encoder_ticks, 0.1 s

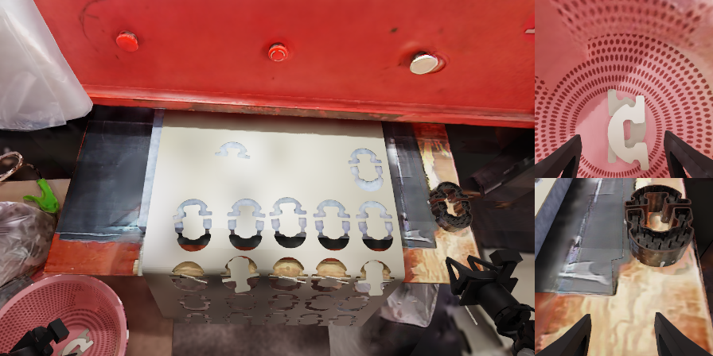R joints -43 -105 89 132 -87 11 -26, 387 -433 50, 82 3 -57, 0 -100 -6, 49. L joints -38 32 24 -103 -18 18 66, 289 484 -182, 28 -32 -91, -77 -64 -1, 64. Camera 259 58 769, 44 -10 -89, -8 -99 7
1564,856,3060,3554,1056,2179,1754,49,1621,2411,2325,873,1844,2252,2795,64

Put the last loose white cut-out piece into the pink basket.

1564,856,3060,3554,1056,2179,1754,51,1601,2413,2354,833,1859,2274,2814,65
